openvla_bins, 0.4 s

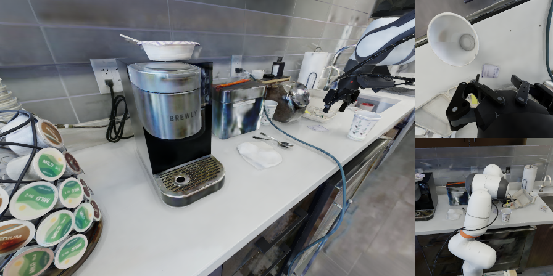R 572 -119 753, -8 80 59, -97 7 -24, 88. Camera 370, 1 -87 -50

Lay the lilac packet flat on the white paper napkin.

123 135 136 119 136 128 254
